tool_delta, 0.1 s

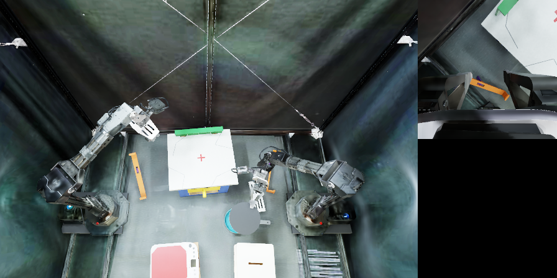R 193 1041 220, -44 20 -87, -13 -98 -16, 7. L -228 931 480, 12 98 13, 75 0 -67, 44. Camera 1238, 2 90 45, 100 -2 0

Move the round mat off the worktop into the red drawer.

R524502529495515498493 L500500500500500500499
